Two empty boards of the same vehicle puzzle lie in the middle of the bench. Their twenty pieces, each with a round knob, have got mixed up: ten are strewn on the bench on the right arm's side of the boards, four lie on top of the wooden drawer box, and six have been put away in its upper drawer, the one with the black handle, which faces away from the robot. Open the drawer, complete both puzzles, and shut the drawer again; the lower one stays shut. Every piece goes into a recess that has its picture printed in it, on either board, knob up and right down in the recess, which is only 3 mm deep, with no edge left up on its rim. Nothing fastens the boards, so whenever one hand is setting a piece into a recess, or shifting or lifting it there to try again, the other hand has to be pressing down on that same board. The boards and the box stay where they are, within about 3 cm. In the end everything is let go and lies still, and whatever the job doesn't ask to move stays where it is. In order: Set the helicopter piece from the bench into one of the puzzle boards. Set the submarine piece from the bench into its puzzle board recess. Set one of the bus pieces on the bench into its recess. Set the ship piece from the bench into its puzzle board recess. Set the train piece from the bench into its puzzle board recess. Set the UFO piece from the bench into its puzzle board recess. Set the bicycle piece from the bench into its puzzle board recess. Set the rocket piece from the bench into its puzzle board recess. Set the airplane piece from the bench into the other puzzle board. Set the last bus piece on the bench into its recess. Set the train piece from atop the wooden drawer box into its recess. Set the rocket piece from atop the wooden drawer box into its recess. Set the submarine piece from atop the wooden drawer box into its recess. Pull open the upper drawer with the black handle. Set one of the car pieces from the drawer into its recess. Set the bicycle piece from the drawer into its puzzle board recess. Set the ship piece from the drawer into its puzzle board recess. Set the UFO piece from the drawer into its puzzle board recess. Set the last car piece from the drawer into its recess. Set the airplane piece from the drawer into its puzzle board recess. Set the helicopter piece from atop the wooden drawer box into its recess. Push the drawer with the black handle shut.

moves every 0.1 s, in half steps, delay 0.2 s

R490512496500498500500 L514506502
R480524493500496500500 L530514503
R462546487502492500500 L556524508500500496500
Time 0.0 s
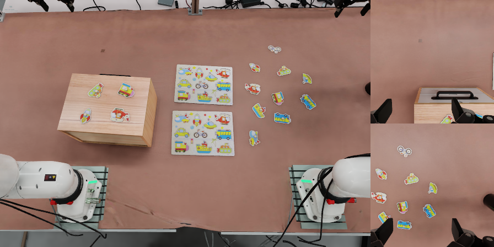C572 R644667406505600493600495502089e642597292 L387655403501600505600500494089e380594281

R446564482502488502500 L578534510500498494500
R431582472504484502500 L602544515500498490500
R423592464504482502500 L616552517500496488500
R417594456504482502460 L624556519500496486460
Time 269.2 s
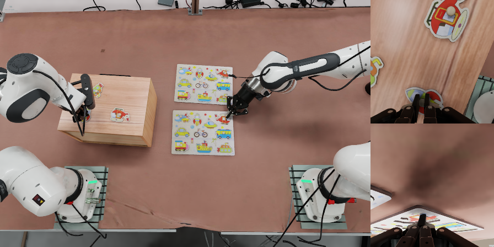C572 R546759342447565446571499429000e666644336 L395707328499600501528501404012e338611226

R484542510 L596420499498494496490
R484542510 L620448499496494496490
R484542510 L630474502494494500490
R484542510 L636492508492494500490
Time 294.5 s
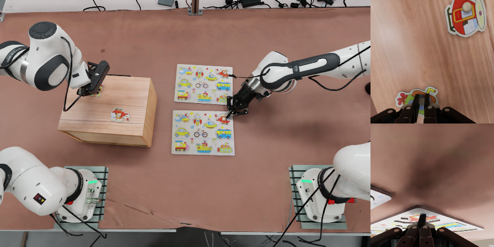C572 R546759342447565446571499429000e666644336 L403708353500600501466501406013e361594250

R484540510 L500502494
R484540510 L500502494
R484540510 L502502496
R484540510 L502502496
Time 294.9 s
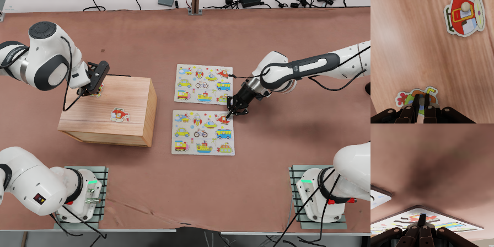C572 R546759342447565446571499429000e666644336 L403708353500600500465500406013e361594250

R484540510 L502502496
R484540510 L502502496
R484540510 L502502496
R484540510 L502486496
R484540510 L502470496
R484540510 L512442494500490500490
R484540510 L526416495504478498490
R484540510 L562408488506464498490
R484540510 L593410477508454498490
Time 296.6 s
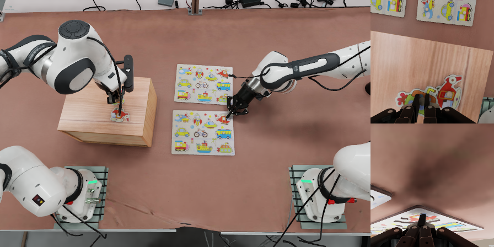C572 R546759342447565446571499429000e666644336 L436697338500600497516497401013e367593249

R484540510 L641498482508444500490
R484540510 L643498480506442498490
R484540510 L645496480506442498490
R484540510 L645496480506442498490
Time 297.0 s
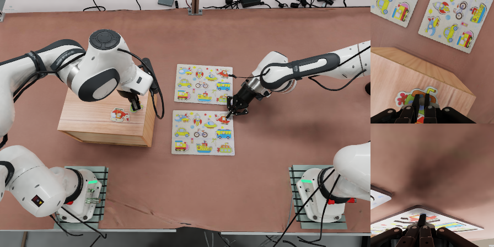C572 R546759342447565446571499429000e666644336 L454698332499600497542498409013e374592253

R484540510 L645498480506444498490
R484540510 L647502478506444496490
R484538510 L647512476506444496490
R484538510 L645522476506442496490
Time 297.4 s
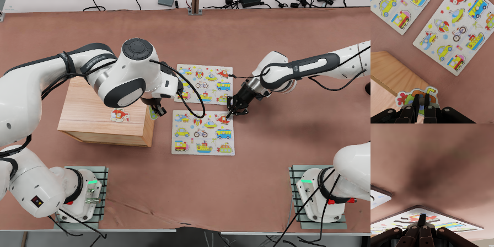C572 R546759342447565446571499429000e666644336 L470699327498600498562499421013e382592259

R484538510 L639538478506442496490
R484538510 L633550482506444496490
R484538510 L626562488508444496490
R484538510 L622570489508446498490
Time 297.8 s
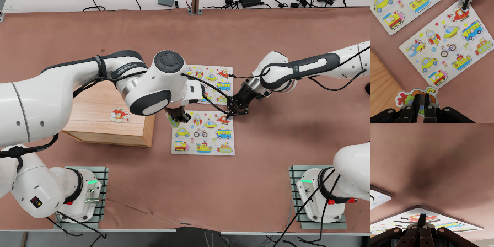C572 R546759342447565446571499429000e666644336 L491705319499600496583499444013e394594268

R484538510 L622572489510446498490
R484538510 L622572487510446498490
R484538510 L624572485510444496490
R484538510 L627570484508444494490
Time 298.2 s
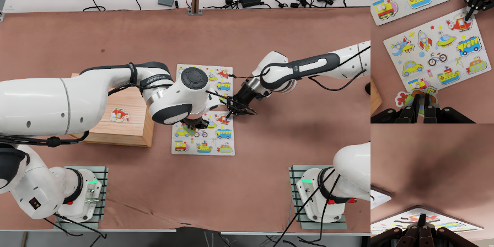C572 R546759342447565446571499429000e666644336 L505718315498600497595501468013e406598276

R484538510 L626570486508446494490
R484538510 L626570488510446494490
R484538510 L626570490510446496490e593576535
R484538510 L626572488510444496490e593582527
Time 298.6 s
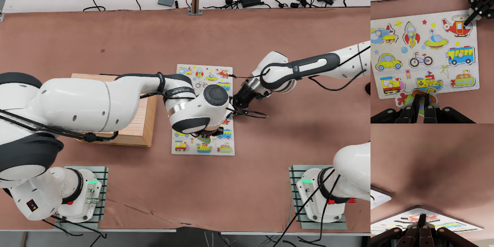C572 R546759342447565446571499429000e666644336 L519731309498600496600502494013e420607283

R484538510 L618570491508448494490
R484538510 L608566495508452492490
R484538510 L588558502510460492490
R484538510 L574550506510464492490
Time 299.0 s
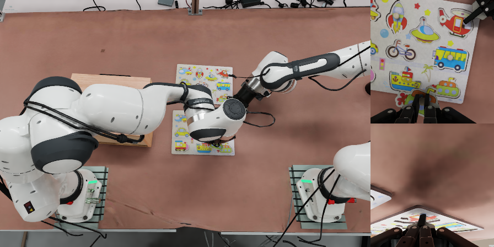C572 R546759342447565446571499429000e666644336 L531743305497600496599504517013e431616286

R484538510 L558536510510472492490
R484538510 L548524513510476492490
R484538510 L538512515510484492490
R484538510 L534504515510490492490
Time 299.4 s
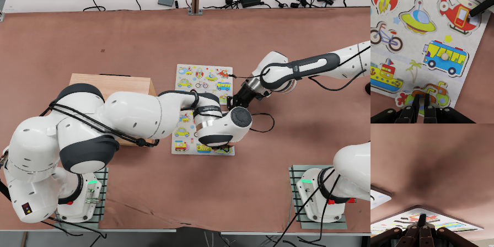C572 R546759342447565446571499429000e666644336 L537755304497600496594504533013e439625287

R484538510 L532494513510492492490
R484538510 L532490513510494492490
R484538510 L532486511510494492490
R484538510 L530482511510496492490
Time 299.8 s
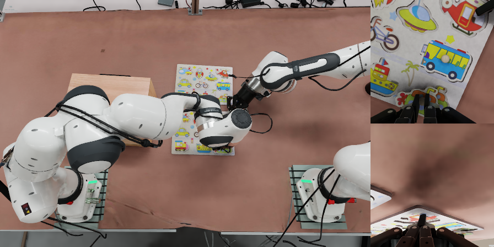C572 R546759342447565446571499429000e666644336 L538758304497600496593505536013e441628288

R484538510 L530482511510496492490
R484538510 L530482511510496492490
R484538510 L530482513508496492490
R484538510 L530482513508496492490
R484538510 L528482511508496492490
R484538510 L528482511508496492490
R484538510 L528482511508496492490
R484538510 L528482511508496492490
R484538510 L528482511508496492490
R484538510 L528482511508496492490
R484538510 L524484509508496492490
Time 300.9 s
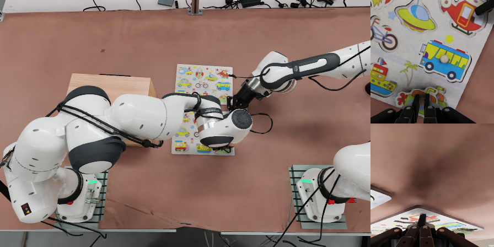C572 R546759342447565446571499429000e666644336 L539758304497600497593504536013e441628287

R484538510 L516488502506496494490
R484538510 L506492500
R484538510 L502494500
R484538510 L498494502
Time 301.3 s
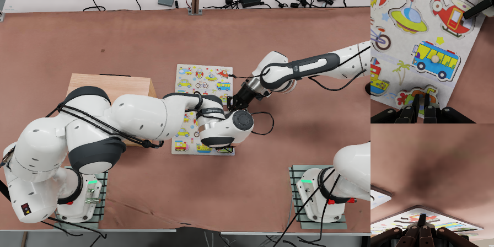C572 R546759342447565446571499429000e666644336 L542757305500600500593500537013e441628287

R484538510 L498496502
R484538510 L498496502
R484538510 L498496502
R484538510 L498496502
R484538510 L498496502
R484538510 L498496500
R484538510 L496496500
R484538510 L496496500
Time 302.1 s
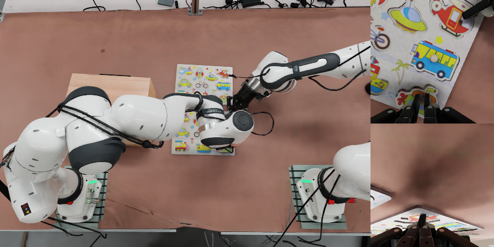C572 R546759342447565446571499429000e666644336 L542757306501600501593499538013e441628287

R484540510 L496496500
R484540510 L496500496
R484540510 L494506494
R484540510 L494510494
R484540510 L494512496
R484540510 L494514498
R484540510 L494514498
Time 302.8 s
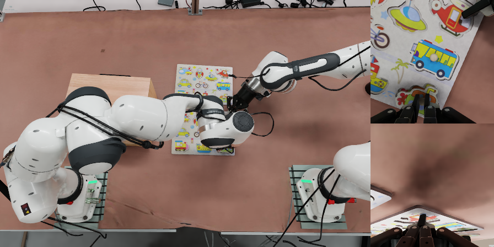C572 R546759342447565446571499429000e666644336 L542757305501600501593499538013e441628287

R484540510 L494512498
R484540510 L494512498
R484540510 L496510498
R484540510 L496508498
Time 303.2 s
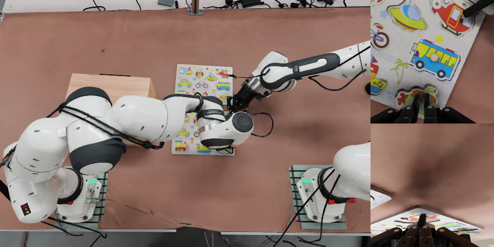C572 R546759342447565446571499429000e666644336 L542758305501600501593499538013e441629287

R484540510 L496508498
R484540510 L496508498
R484540510 L496510498
R484540510 L496510498
R484540510 L496508500
R484540510 L496504500
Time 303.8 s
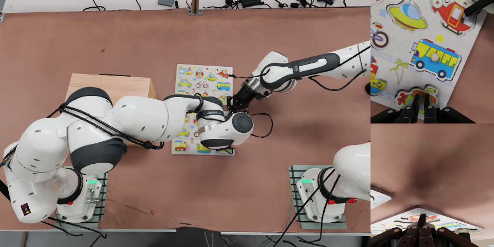C572 R546759342447565446571499429000e666644336 L542759305501600501593499538013e442629287

R484540510 L496502500
R484540510 L498502500
R484540510 L498504500
R484540510 L498506500
R484540510 L498506500
R484540510 L498506500
R484540510 L498504500
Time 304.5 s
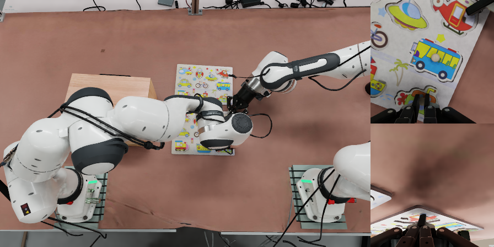C572 R546759342447565446571499429000e666644336 L542760305501600501593499538013e442629287

R484540510 L498504500
R484540510 L498504500
R484540510 L498504500
R484540510
R484540510
R484540510
R484540510
R484540510
R484540510 L498502500500500502518
R484540510 L498502500500500502518
R484540510 L498502500500500502518
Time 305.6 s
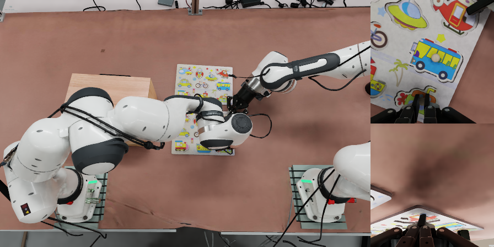C572 R546759342447565446571499429000e666644336 L542760305501600501593499538013e442630287

R484540510 L498502498500500502507
R484540510
R484540510
R484540510
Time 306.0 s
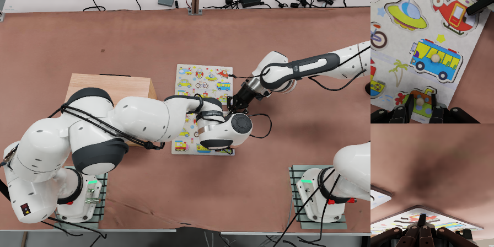C572 R546759342447565446571499429000e666644336 L542760305501600501593499538031e442629287

R484540510
R484540510
R484540510
R484540510
R484542510
R484542510
R484542510 L498486498
R484542510 L498470498
R484542510 L490442504496510502500
R484542510 L486414510496518500500
R484542510 L467384523492530498500
R484542510 L449364535490538498500
R484540510 L425362546488542496540
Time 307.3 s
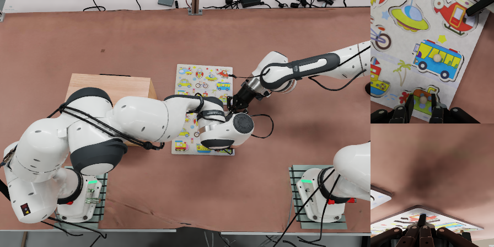C572 R546759342447565446571499429000e666644336 L541757305498600501594501534031e441628287

R484540510 L405370547486544496540
R484540510 L393382545486544496540
R484540510 L389388541486544496540
R484540510 L391392539488544494530
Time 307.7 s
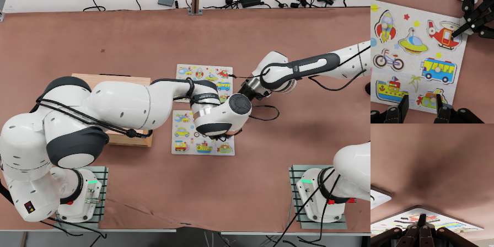C572 R546759342447565446571499429000e666644336 L532739315498600497599502513059e430618290

R484540510 L393392537488546494517
R484540510 L393394537488546492500
R484540510 L395394537488544492500
R484540510 L397394537488544492500
